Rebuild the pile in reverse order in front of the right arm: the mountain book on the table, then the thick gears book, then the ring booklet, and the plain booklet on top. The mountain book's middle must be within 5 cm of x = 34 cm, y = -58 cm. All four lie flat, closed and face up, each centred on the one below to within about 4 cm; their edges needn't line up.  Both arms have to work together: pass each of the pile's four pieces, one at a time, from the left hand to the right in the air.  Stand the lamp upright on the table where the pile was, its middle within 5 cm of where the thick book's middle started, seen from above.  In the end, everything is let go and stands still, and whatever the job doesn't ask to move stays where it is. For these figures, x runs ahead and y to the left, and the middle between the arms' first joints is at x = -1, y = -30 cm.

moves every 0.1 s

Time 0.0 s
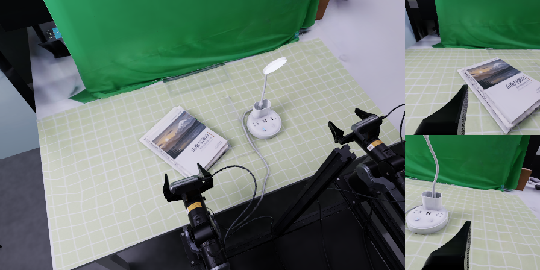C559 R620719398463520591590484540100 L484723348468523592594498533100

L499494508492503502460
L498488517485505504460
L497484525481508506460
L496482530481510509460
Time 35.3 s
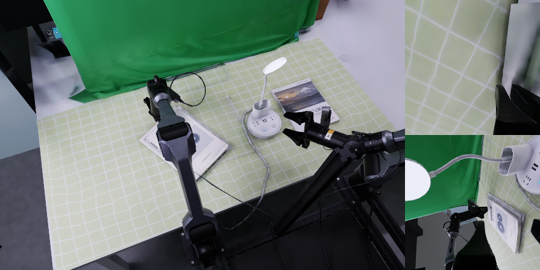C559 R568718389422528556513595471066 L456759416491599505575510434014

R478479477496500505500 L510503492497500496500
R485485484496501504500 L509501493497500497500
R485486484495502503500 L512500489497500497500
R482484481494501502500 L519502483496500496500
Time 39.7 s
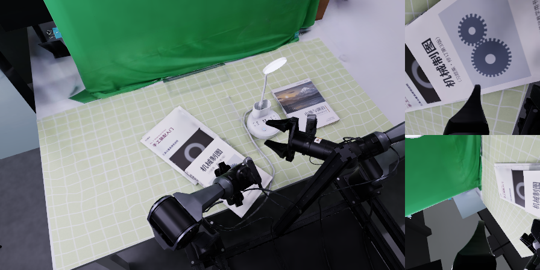C559 R549700370420530551507590457066 L519745342488596525540527412069

L512497471508508504500
L514498466510510504500
L509498476508506502500
L508500477509505502500
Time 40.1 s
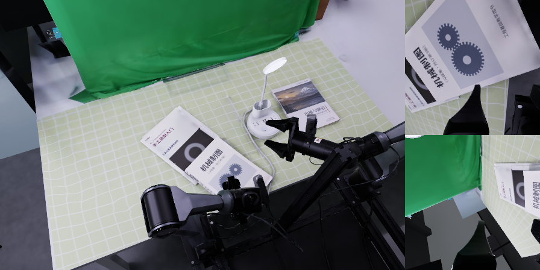C559 R549700370420530551507590457066 L524745331487593534527536411069

L510502472510506502500
L513504467511508503500
L509503477509505502500
L504508490513502503500
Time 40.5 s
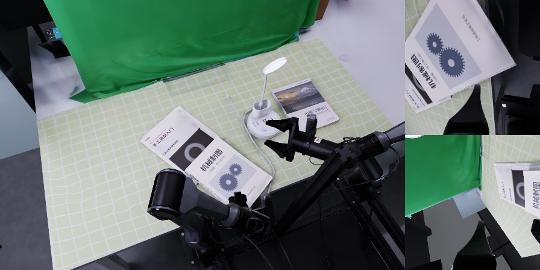C559 R549700370420530551507590457066 L528747321489590543520544413069

L501513499517500504500
L500516503520500504500
L501517504521500503500
L503517502520501502500
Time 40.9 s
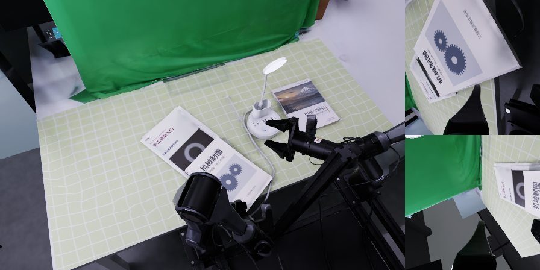C559 R549700370420530551507590457066 L526752321482577561516563424069

L505515501517501500500
L505513501514501500500
L504508501509501500500
L504506501507502500500
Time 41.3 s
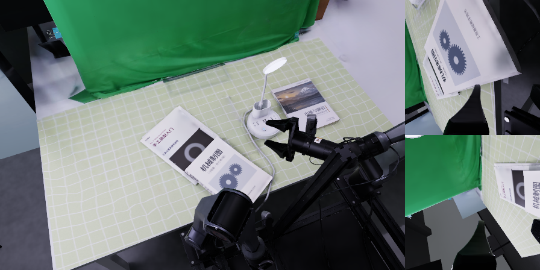C559 R549700370420530551507590457066 L526756321480568570514573433069

L504506500508502500500
L505508500509502500500
L506508499509502499500
L507508499508502499500
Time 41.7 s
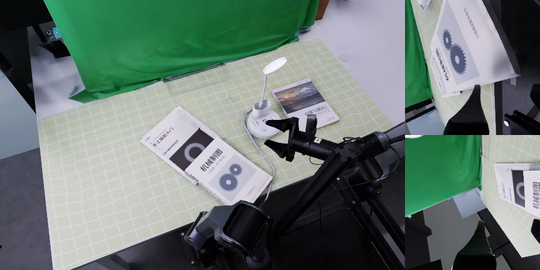C559 R549700370420530551507590457066 L526758322478560577512580441069

L507505499505502499500
L506503499502502498500
L506501499
L505500499
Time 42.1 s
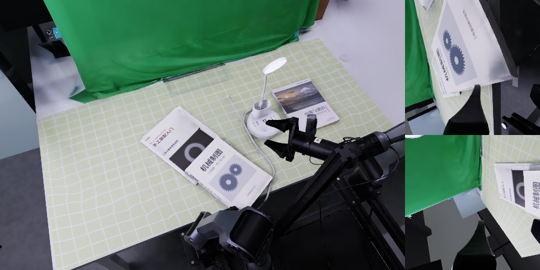C559 R549700370420530551507590457066 L526759321479559578512581442069

L505500500
L505500500
L505500500
L505500500
L504500500
L504500499
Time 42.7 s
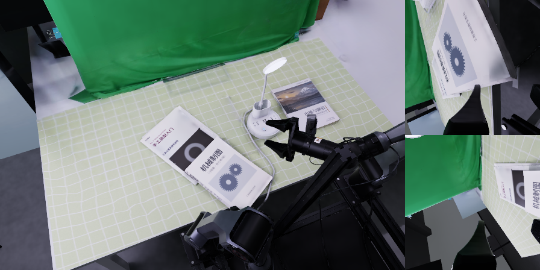C559 R549700370420530551507590457066 L527759322480559579512581443069

L502500499
hold
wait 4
L502502514505502501500
L501504528509503502500
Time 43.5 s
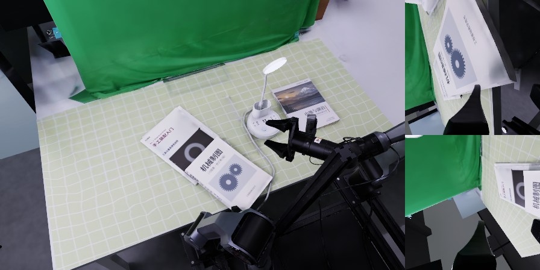C559 R549700370420530551507590457066 L528760323482556581511583445069

L501505535511504502500
L499505537511504502500
L498501523507502501479
L498496510503501501479
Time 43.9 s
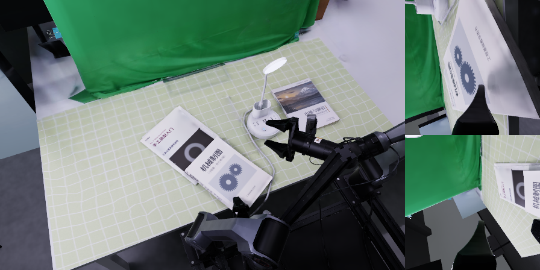C559 R549700370420530551507590457066 L529762332485548587507588453060

L497486501501499501478
L496477499501499501487
L492472505502499501491
L488472512503499501500
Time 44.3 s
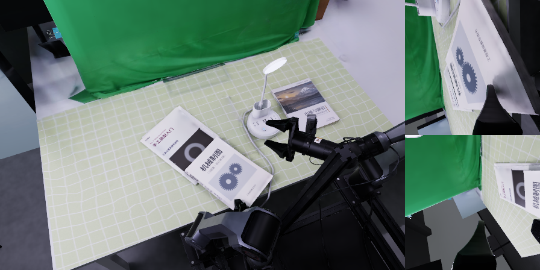C559 R549700370420530551507590457066 L530758331487551585508586450037

L482467523499498501500
L477462532495498501500
L472455540492498502500
L471453543490500502500
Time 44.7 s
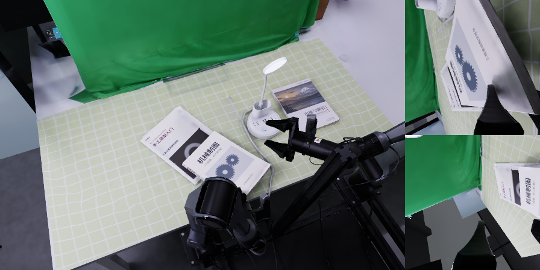C559 R549700370420530551507590457066 L526748339488562577513578439036

L470450543497501504465
L469449543503502505465
L472450540510501504471
L475452537513500503475
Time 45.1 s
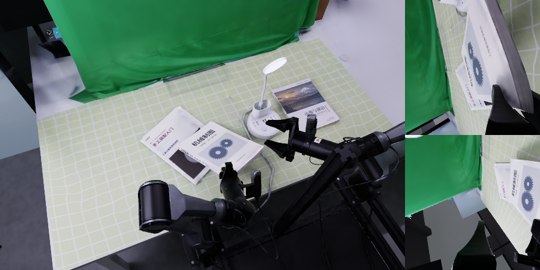C559 R549700370420530551507590457066 L517733353488560579507580441022

L476453535517499503479
L477450535520499503481
L481452533517500502482
L484455530512501501483
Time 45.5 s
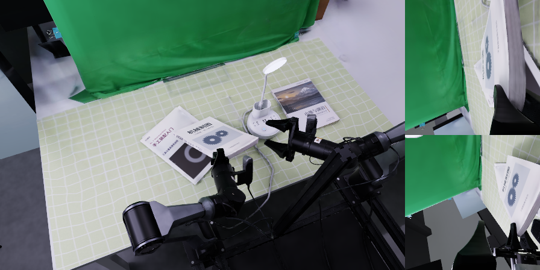C559 R549700370420530551507590457066 L510724362485550585505586450018

L491442522511502501484
L497427516513502500484
L500437510513501500490
L497455506511500499490
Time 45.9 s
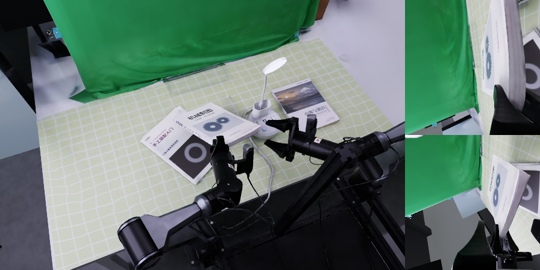C559 R549700370420530551507590457066 L511711366488546588503589454018

L494471504508498499490
L494476504507498499490
L496476504507499498490
L497475504508499498490
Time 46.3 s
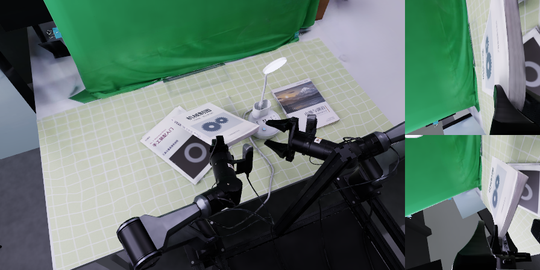C559 R549700370420530551507590457066 L510711366487546588503589454018

L497475505508499498490
L497474505508499498490
L497474505508500498490
L497475505508500498490
L497474505509499498490
L498474505509500498490
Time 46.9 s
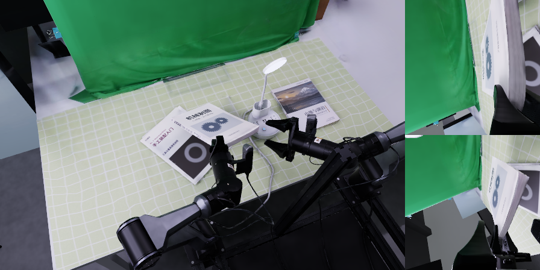C559 R549700370420530551507590457066 L510711365486546588502588453018

L497474505509499497490
L500500500500500500490
hold
L500496501
L501488503504501499490
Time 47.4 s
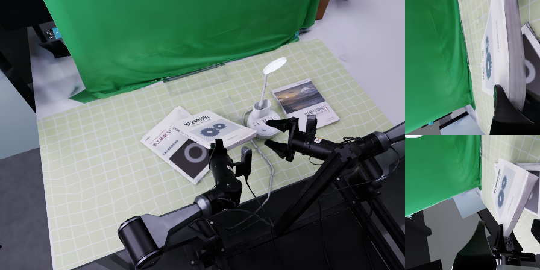C559 R549700370420530551507590457066 L509716364485551585502586449018

L502482505506501499490
L503480506507501499490
L503480506507501499490
L502480506507501499490
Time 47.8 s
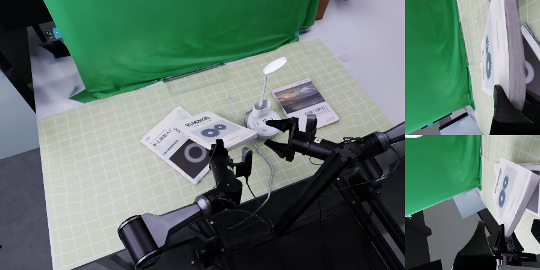C559 R549700370420530551507590457066 L509716364485551585502586448018

L501480507507501498490
L501480507507501499490
R495514501499499501500 L501482506507501499490
R490528501 L501485505507501499490
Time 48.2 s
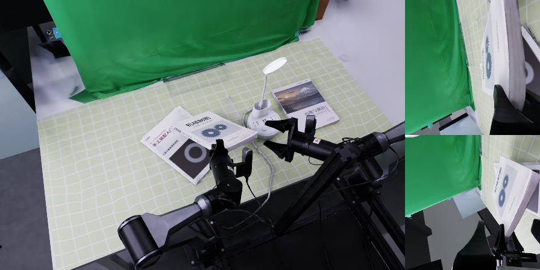C559 R548701370419530551507590457066 L510716364486551585502586448018

R491528501498499501500 L500485505507500499490
R488531504498499501500 L501483506507500498490
R484532507498499502500 L501480507508501499490
R487527506 L501479507508501499490
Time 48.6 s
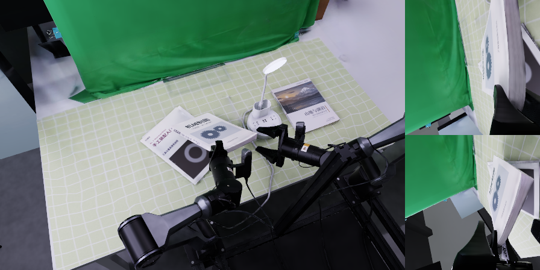C559 R543712370418531549505588454066 L509717363485552584502585448018

R483526508499499502500 L501480507508501499490
R479526512498499503500 L501480507508501499490
R482521511498499503500 L502479507508501499490
R478515514498499504500 L502479507508501499490
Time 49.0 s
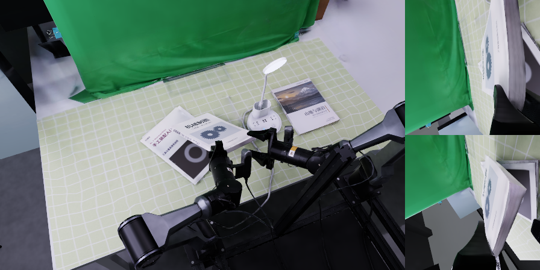C559 R537722373417531547505587451066 L509718363485552584502585448018

R472511517498499504500 L502479507508501499490
R478506515499499504500 L501479507508501499490
R480503513499499503500 L501479507508501499490
R479502514499499503500 L501479507508501499490
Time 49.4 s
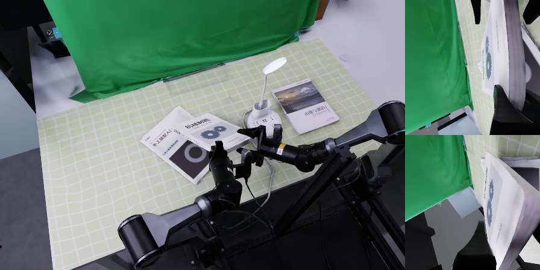C559 R529725377416530546503586449066 L509718363485552584502585448018

R485501511499499502460 L501479507508501499490
R492499507500499501460 L501479507508501499490
R498499503501500501460 L501479507508501499490
R500498503501500501469 L501480506507500499490
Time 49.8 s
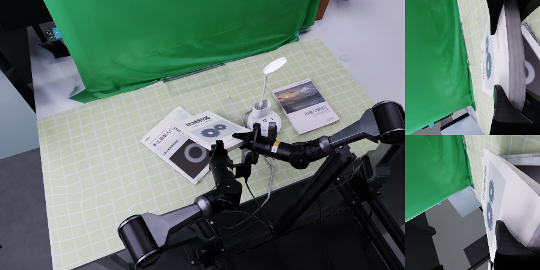C559 R526725379416529545502586448018 L509717364485550585501586450018

R500498502501500501482 L501484505505500498490
R501501501500500500483 L501487504504500498490
R501502501500500499484 L501487504504500498490
R501502501500500499483 L502487503504500498490
R501502500 L502487503504500498490
R501502500 L501487504504500498490
R501502500 L501488503504500498490
R501502500 L502488503504500498490
R501497500502501501490 L502494503504500498540
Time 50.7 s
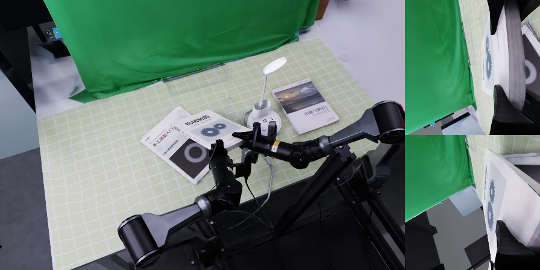C559 R526725380416528545501586448018 L509716364485549586501587451022

R501493501504502503490 L502500503504500498540
R501488502507503504490 L501507503503500498540
R500478502512502506490 L500518500499500499520
R508473510513502507490 L489514489493500499505
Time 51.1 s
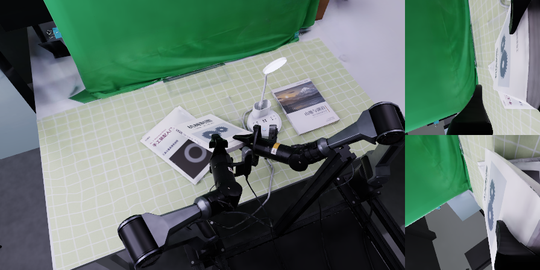C559 R527729379418531547501584446018 L510714366488543590503590457066

R516469518512501508490 L478506479489500499500
R513469516510500508490 L478506481489499501500
R512453518513501510490 L486511486490499501500
R510432521515503515490 L494517491491498501500
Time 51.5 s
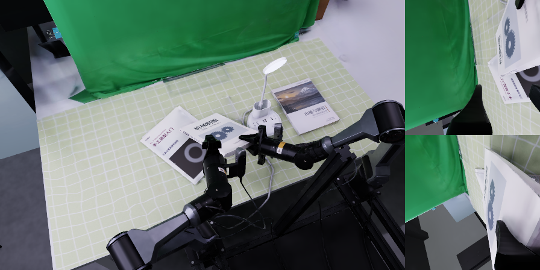C559 R533731382419535547509586451018 L505710363489545589503589455066

R513421526517505517490 L497519492492499501500
R507425523516505518490 L498519493492499500500
R502435517513504517490 L498519493492499500500
R502430514513503518490 L498519493492499500500
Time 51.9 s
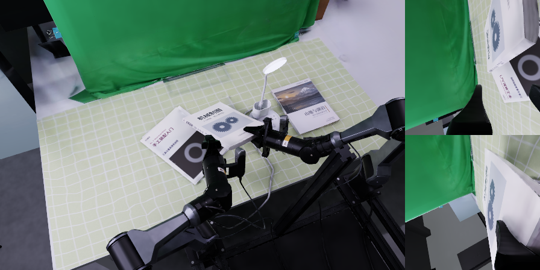C559 R536724385418530549506590456018 L505710363488545589503589455066

R505420514515502519490 L499519493492499500500
R504424514514502519490 L499519493492499500500
R506418515515502520490 L499519493492499500500
R504428512513502518490 L499519493492499500500
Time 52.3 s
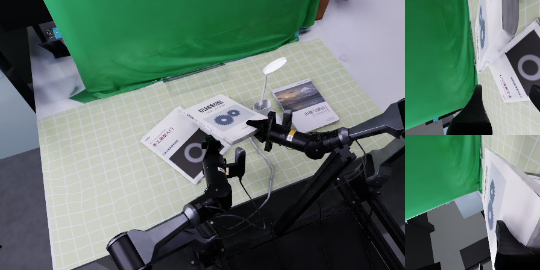C559 R537716387417525549503592460018 L505710363488545588503589455066

R503436510512502517490 L499519493492499500500
R503428508513501518490 L498519493492499500500
R505416508513500520490 L498519493492499500500
R504420508513501520490 L499519493492499500500
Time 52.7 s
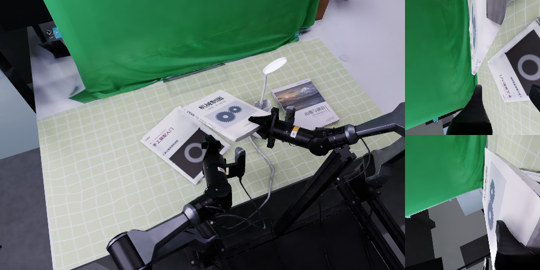C559 R538711387415522548503592462018 L504710363488545588503589455066

R502427508512502519490 L499519493492499500500
R504421508513502520490 L499519493492499500500
R505427508512502519490 L499519493492499500500
R504430509512503519490 L499519493492499500500
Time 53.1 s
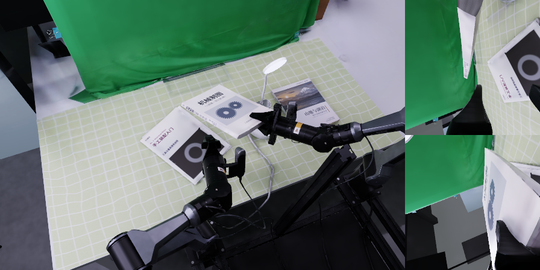C559 R538705387413519546501593464018 L505710363488545588503589455066

R507420508513502521490 L499520493492499500500
R507424508512502520490 L498520493492499500500
R506428508511502519490 L498519493492499500500
R508420507512502521490 L499520493492499500500
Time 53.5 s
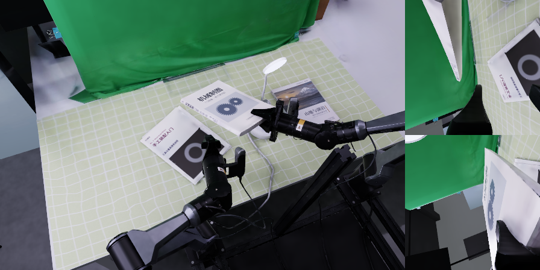C559 R539701387412516545500594466018 L504710363488545588503589455066

R508425507511502520490 L499520493492500500500
R511415506512501521490 L499519493493500500500
R511419507512502521490 L500519493493500500500
R510427507511503520490 L500520493492499500500
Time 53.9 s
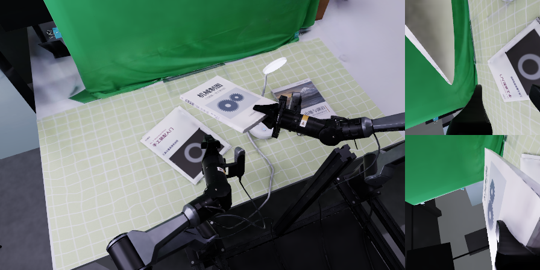C559 R539695386410513542498595467018 L504710363487545588504589455066

R509433508510504520490 L500520493492499500500
R514424508511504521490 L500520493492500500500
R514425508511504520490 L500520493492500500500
R513427508511504520490 L500520493492500500500
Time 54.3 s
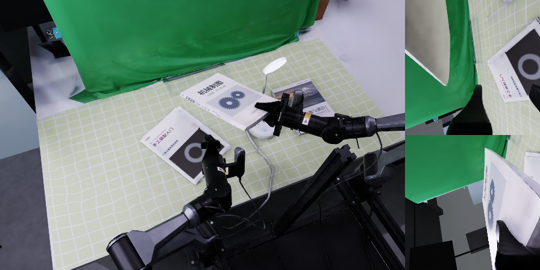C559 R540691386410511542497595468018 L504710363487545588503589455066

R517418507512503522490 L500520493492500500500
R516423507512503521490 L500520493492500500500
R514428507511504520490 L500518494493499500500
R518419507512503521490 L500516495494499500500
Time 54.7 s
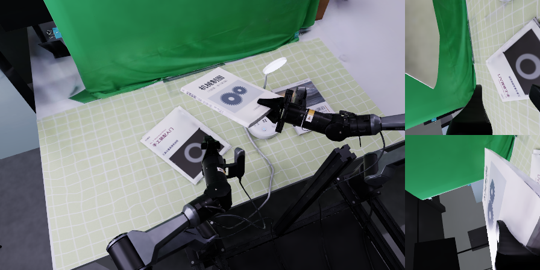C559 R541687387409508541495595470018 L504711362488547588504588454066

R518423507511503521490 L499516495494499500500
R516427506510504520490 L500516495494500500500
R514432506510504520490 L500516495494500500500
R522424507511505521490 L498518502491496499466
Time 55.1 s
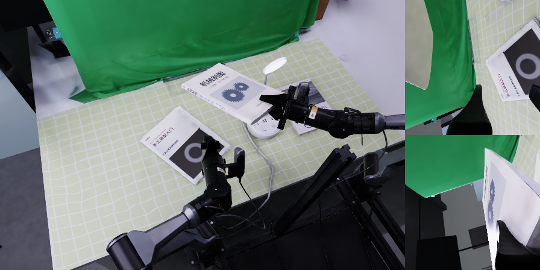C559 R542683387409507540494596471018 L504711362487547587504588453059

R522426507510505521490 L498518502491496499466
R520428507511505521490 L501517500492498499481
R526419509512505522490 L502518504490497497500
R524423508512505521490 L502517504490497497500
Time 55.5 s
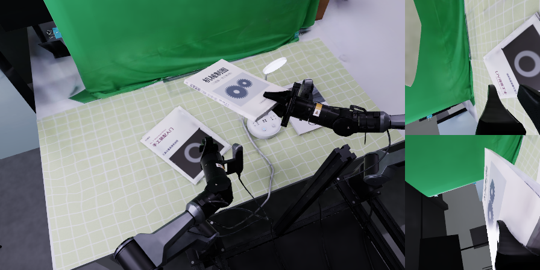C559 R545680388409505540493596472018 L502712364483551585508586450034

R521427507511505521490 L503516501492498498500
R526420507512505522490 L503517505490497497500
R525424507512505521490 L502517504491497497500
R523428506511505521490 L503515501492498497500
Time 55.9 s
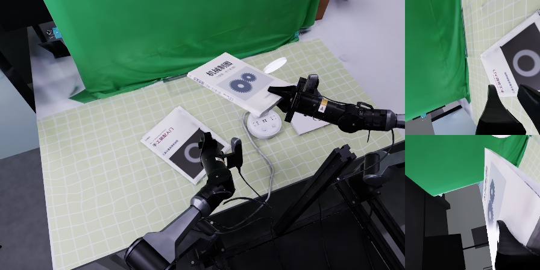C559 R547676389409503541491596474018 L501713366480554582511584447034

R520431504511504521490 L504515498493500498500
R530426507512506521490 L501517505490497496500
R529428507512506521490 L501517504491497496500
R526430506511506521490 L503516502492498497500
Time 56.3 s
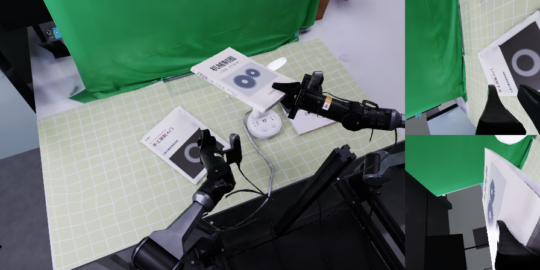C559 R550673390409500542489596476018 L500714368479558579514582444034

R533425508513507522490 L502518505490496495500
R531428506512506521490 L502517504491497496500
R528430505512506521490 L503516502493498496500
R534425506513507521490 L501518506491497495500
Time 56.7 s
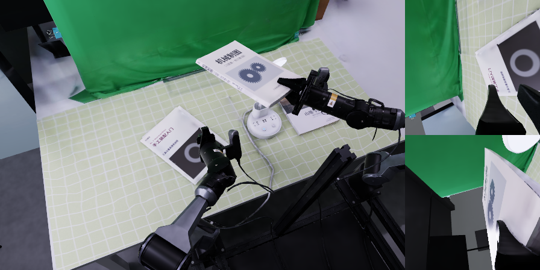C559 R553670392410498544487597478018 L500715370477561576518579442034

R531428505513506520490 L501517505492497496500
R528431503512505520490 L503515502493498496500
R523433500512504520490 L505514498494499496500
R534431504514507520490 L501517505492496495500
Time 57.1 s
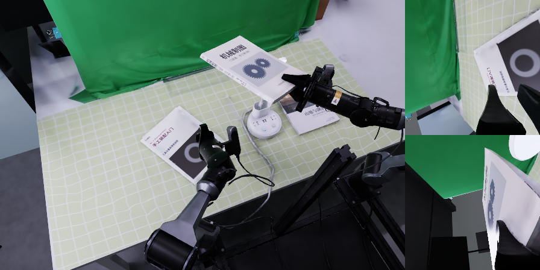C559 R556668394411497546486597480018 L499716372475564573521577440034

R533433505513507520490 L501517505492497495500
R530434503513506520490 L502516502493498495500
R537433505514508521490 L500518506491496494500
R533436503514507520490 L501516505492497495500
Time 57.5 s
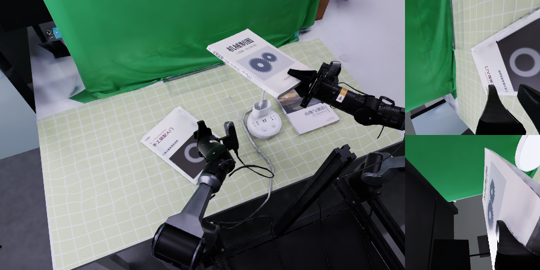C559 R560665396413495550484597482018 L497717375474567570524574438034

R543433507516510520490 L499518510490495493500
R536436502515508519490 L501519506491496494500
R530439499514506518490 L502515503493497495500
R537442502515508518490 L500518506492495493500
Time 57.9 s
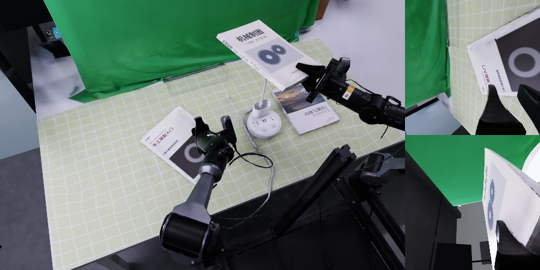C559 R566663400417491555481597486018 L495719378472572563530569434034

R548445508517512517490 L495521513489493492500
R557446512519516517490 L492524517487491490500
R557449511520516516490 L491525518486490489500
R555452509521516515490 L490525518486490489500
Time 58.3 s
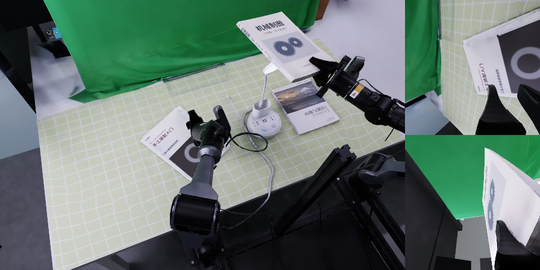C559 R579665409427490568480598493018 L491723385471580553541560431034

R552453505522515514490 L490525516486490489500
R548457502523514511490 L489526514486490489500
R545461501523513510490 L489526514485489489500
R543464500523512508490 L489525514485489489500
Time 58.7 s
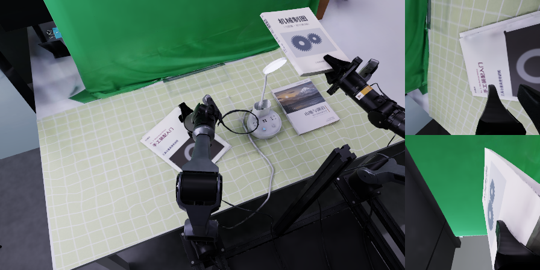C559 R593670417441489580482598501018 L485727392472588539553548430034

R539469498522511506490 L489525514486490488500
R534472496522509505490 L489525513486490488500
R530474495522507503490 L489524513486490487500
R519464490522503504490 L495520507489493490500
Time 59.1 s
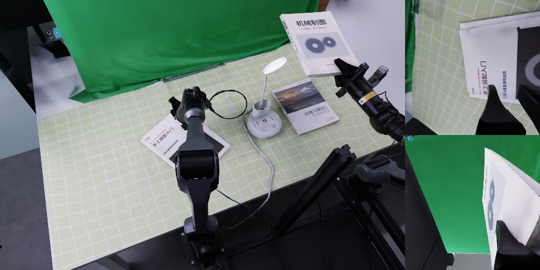C559 R605679422453490588489599506018 L479731398476594526565535432034

R513467490520501503490 L495520506489493490500
R512473491519501501490 L494521509489492489500
R515481495518502500490 L492523512488491487500
R508476494517500501490 L496520506490493489500
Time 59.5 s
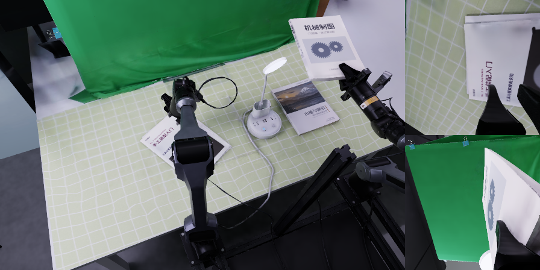C559 R611687423458492590496600507018 L473735403480597516573525436034

R505480494514499501490 L503516500493497492500
R505483495514498500490 L508513497495499494500
R507488497513498498490 L510511497497500494500
R502479495514497500490 L510511497497500494500
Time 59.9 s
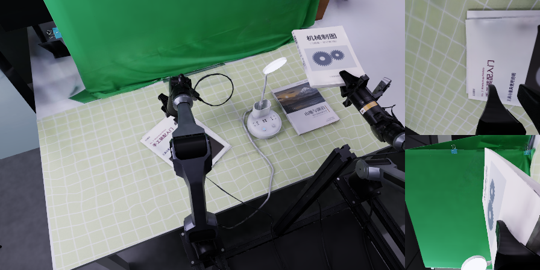C559 R616697424461499592502600502018 L472736404481597513574522437034

R498482495512495500490 L510511497497500494500
R498487497510494500490 L510511497497500494500
R499493499509494499490 L510511496497500494500
R496485498510494501490 L510511496497500494500
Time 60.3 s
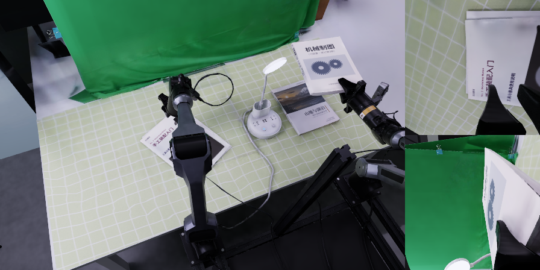C559 R619707425461508592508600495018 L472736404482598513574522437034

R493488498509493501490 L509511496498500495500
R493492500507492500490 L509511497498500495500
R493498501505491500490 L510511497497500494500
R493488501508492501490 L510511496497500494500
